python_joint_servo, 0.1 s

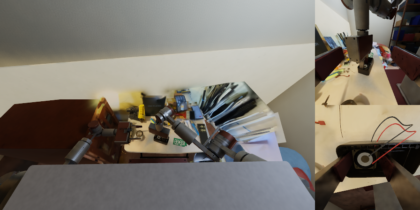R joints 134 -105 -135 -48 21 90 64, 391 -12 30, 0 0 -100, -37 -93 0, 49. L joints -91 -85 102 -77 -97 80 104, 372 127 166, -1 -100 0, -100 1 0, 83. Torso joints 22. Base. Camera 61 3 890, 61 -1 -79, -1 -100 0
right.servo_j([2.337, -1.824, -2.352, -0.842, 0.371, 1.567, 1.123])
right.gripper.move(0.049)
left.servo_j([-1.580, -1.486, 1.786, -1.337, -1.700, 1.389, 1.813])
left.gripper.move(0.083)
torso.move(0.022)
base.move(0.000, 0.000, 0.000)

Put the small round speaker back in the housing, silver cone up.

right.gripper.move(0.056)
left.gripper.move(0.084)
base.move(0.000, 0.000, 0.001)
